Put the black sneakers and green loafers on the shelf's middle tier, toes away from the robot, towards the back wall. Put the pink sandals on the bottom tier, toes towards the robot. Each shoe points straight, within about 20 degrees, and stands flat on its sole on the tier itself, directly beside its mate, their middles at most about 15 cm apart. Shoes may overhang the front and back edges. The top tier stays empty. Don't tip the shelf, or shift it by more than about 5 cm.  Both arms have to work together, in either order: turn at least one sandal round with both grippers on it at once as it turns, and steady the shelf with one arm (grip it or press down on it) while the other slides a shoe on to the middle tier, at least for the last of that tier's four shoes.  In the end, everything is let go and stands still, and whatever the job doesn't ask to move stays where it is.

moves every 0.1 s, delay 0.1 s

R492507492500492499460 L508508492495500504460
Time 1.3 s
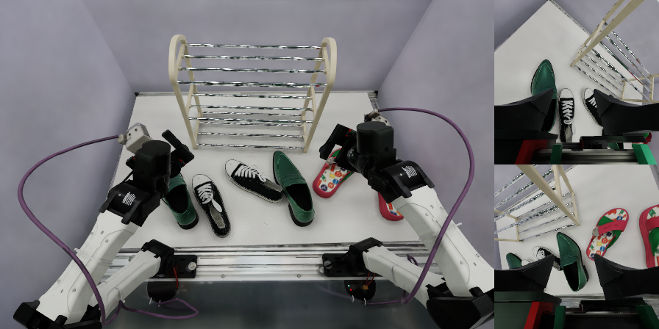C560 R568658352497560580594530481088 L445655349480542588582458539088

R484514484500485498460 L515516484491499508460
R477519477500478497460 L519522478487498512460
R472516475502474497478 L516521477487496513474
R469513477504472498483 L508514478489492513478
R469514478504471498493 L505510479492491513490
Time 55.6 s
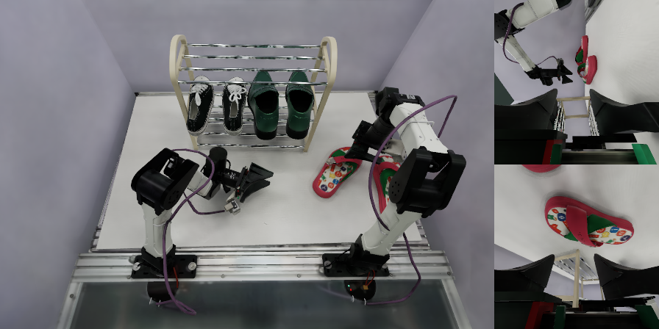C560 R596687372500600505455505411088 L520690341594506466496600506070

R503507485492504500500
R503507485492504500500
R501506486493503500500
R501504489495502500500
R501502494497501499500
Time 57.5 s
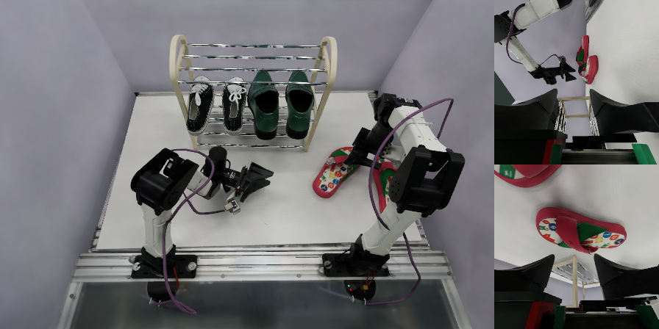C560 R596692367500600496451497413088 L521689341594505466497600507070

R504528506503501500500
R504527507503501500500
R503519506
R503512506
R502505505503500500460
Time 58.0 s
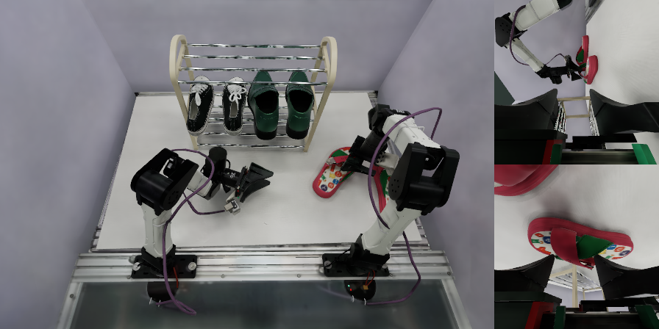C560 R597702367500600496450497413088 L520690341594506466496600506070

R502503503502500500460
R501503501501500500460
R501503500501500501460
R501503500501500501460
R501503499501500500460
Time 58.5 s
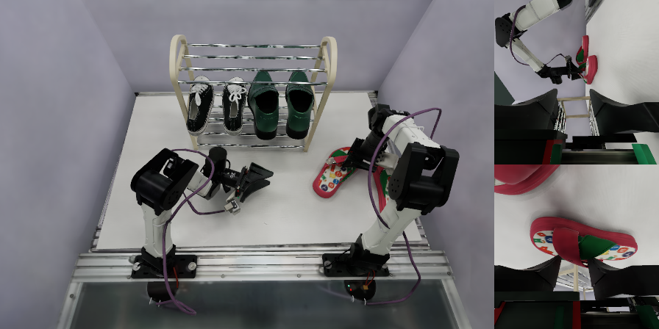C560 R597702368500600498450498413057 L520690341594506466496600506070

R501503498
R501503498
R501503498
R501503498
R501493498
R501483498
R498475497499492501490
R495467496500484501490
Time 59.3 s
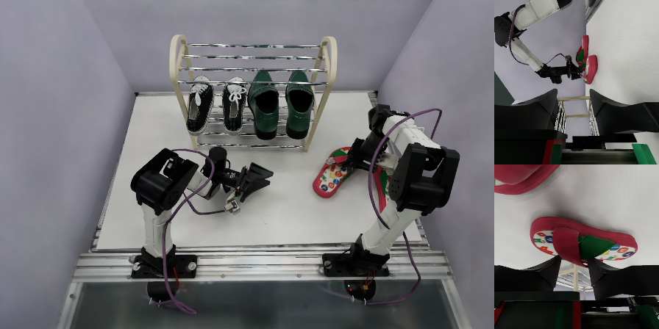C560 R597701367500600498451498413057 L520690341594506466496600506070

R486463490500476500490
R478464484500472500490
R468467474500470500490
R461464470502469501490
R466467476503475501490
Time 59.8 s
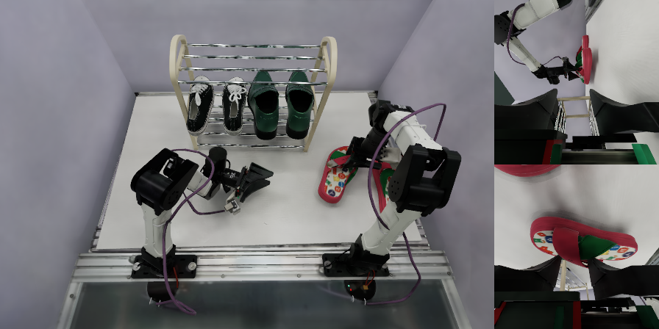C560 R592695364501600497476497403057 L520690341594506466496600506070

R466473471501477501490
R465479469500479501490
R465483468499480501490
R461481466500479501490
R462480467501480501490
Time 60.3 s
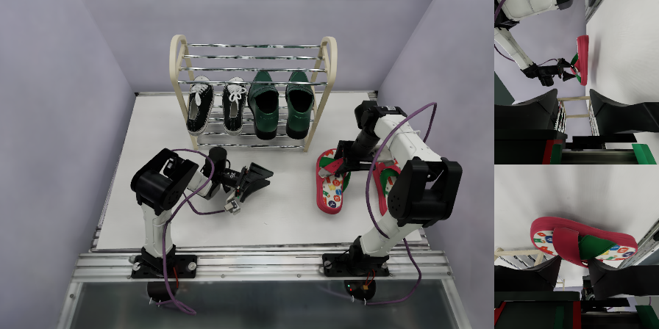C560 R581690355501600497500497400057 L520690341594506466496600507070

R465482469501482501490
R464483467500482501490
R464483467500481501490
R466485468500483501490
R465485466500482501490
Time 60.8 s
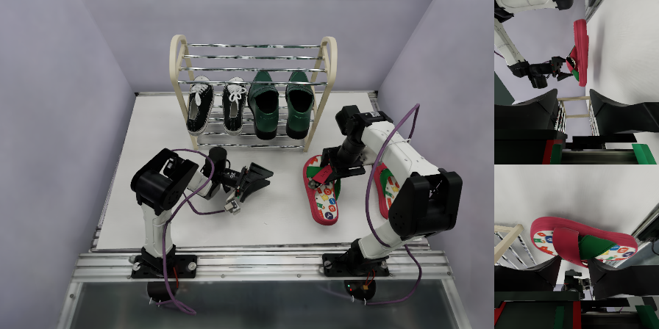C560 R569688347502600498520498402057 L520690341594506466496600507070

R465485465500482501490
R468485467500484501490
R467484466500483501490
R469485467500484501490
R471485468500485501490
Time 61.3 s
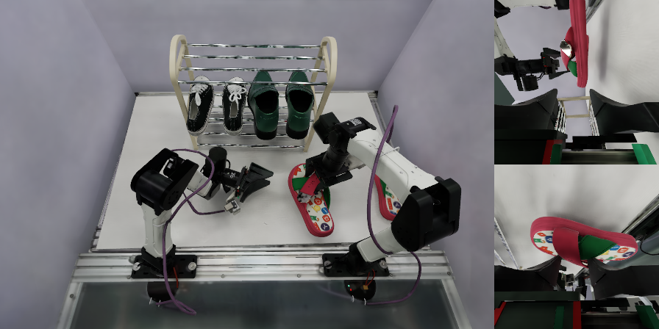C560 R556686337502600499541498409057 L520690341594506466496600507070

R480487474500490501490
R485487478499492501490
R487487480499493501490
R486487481500493501490
R485486482500493501490
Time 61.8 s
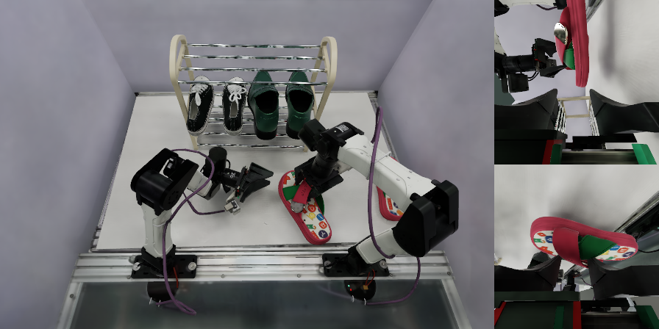C560 R548685330502600498555497417057 L520690341594506466496600507070

R487485485500494501490
R490485487500495501490
R490484489501496501490
R489484490501496502490
R488483490501496502490
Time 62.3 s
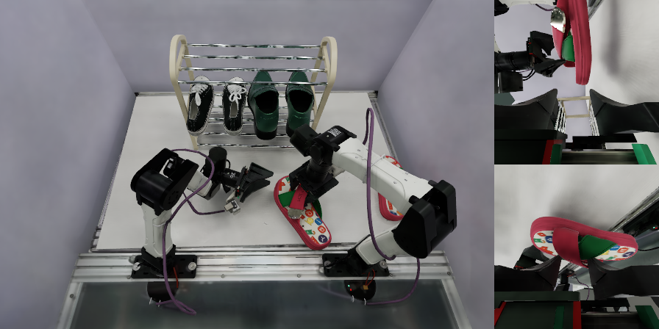C560 R545685326503600497561496421057 L520690341594506466496600507070

R491484493502497502490
R493484494501498502490
R495485496
R496485496
R495486497
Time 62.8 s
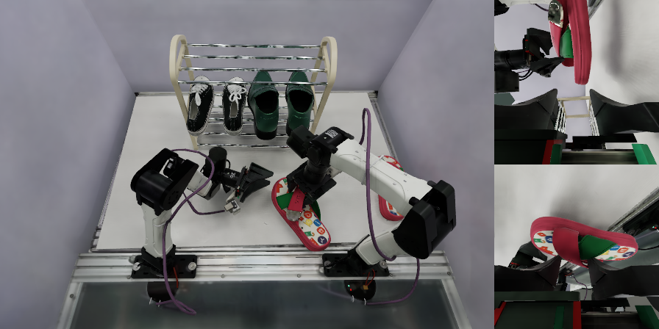C560 R543684325503600498563496422057 L520690341594506466496600507070

R496486497
R496488497
R498492496
R499495496
R499496497
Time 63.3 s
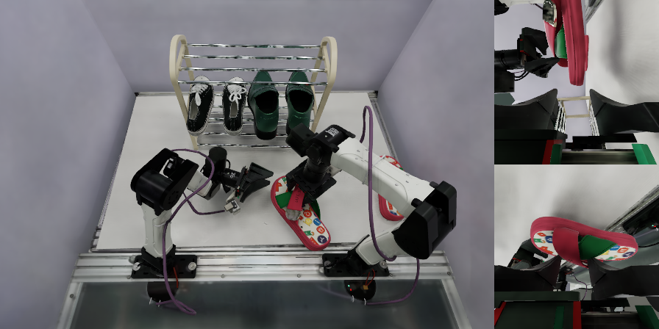C560 R543681325503600498563497422057 L520690341594506466496600507070

R499497499
R498499501
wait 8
L507501500
L515502499500500499500
L521503500500500498500
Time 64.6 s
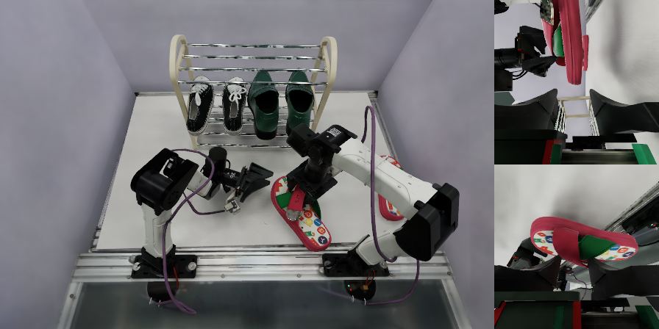C560 R543681325502600499563498422057 L521690341594506467496600507070

L526504500500501497500
L528502500
L526497501501499497500
L523494500502499497500
L517495502
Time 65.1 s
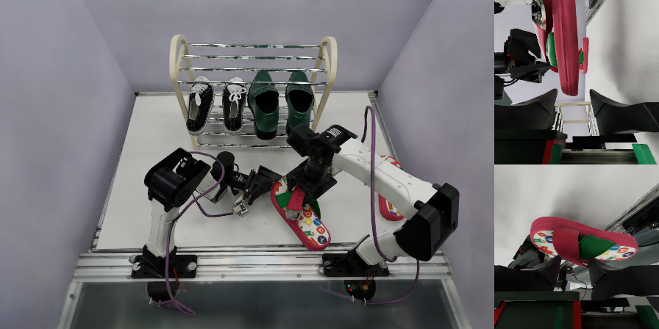C560 R542681325502600499563498422057 L529691338594504465498600506070

L515498503
L513499503
L515500502
L515500501
L515500501
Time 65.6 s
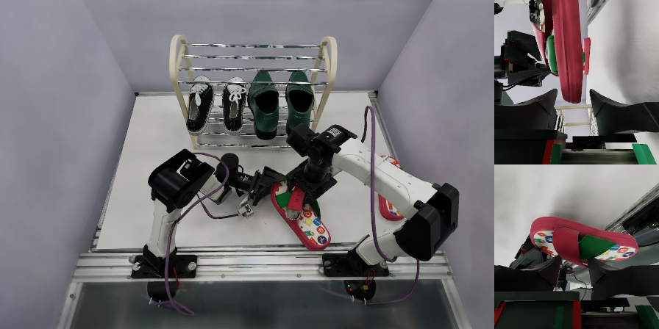C560 R542681325502600499563498422057 L532691338594504465498600506070

L514500501
L512500502
L510500503
L508500504500499499495
L507500504500499499495
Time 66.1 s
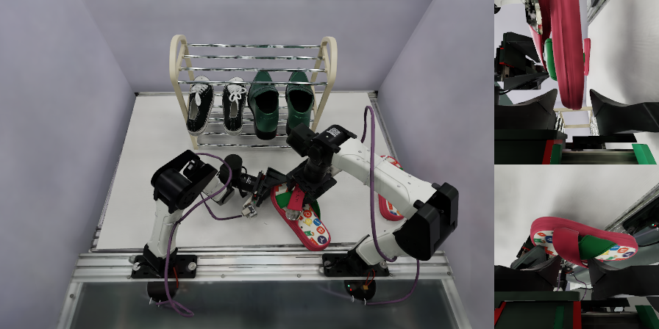C560 R542681325502600499563498422057 L534691337594504466498600506069

L506500503500500499492
L505499502500500499492
L503499501501500499492
L501498500501500499492
L501499500501500500492
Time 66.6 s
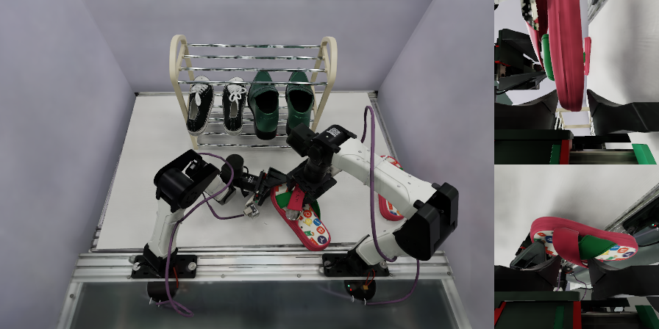C560 R542681325502600499563498422057 L536691338594503466499600506057

L500500500500500500492
L500500500500500500492
L500501500500500500492
L500500500500500500492
L500500500500500500492
